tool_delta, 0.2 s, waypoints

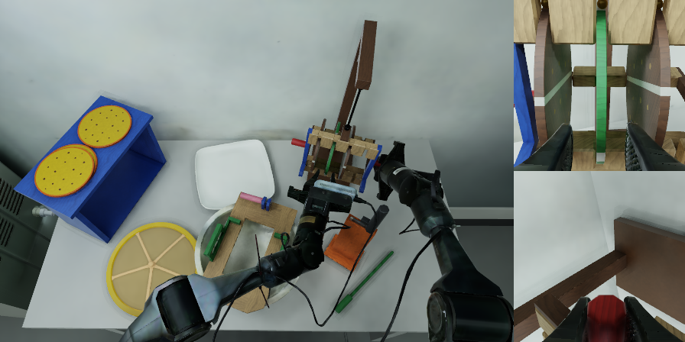R 302 756 470, -3 68 74, -22 71 -66, 17. L 146 714 409, 30 16 94, 95 1 -30, 27. Camera 944, -2 86 51, 100 2 0

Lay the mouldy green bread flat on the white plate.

R503500501500500501483 L499502508498499500501
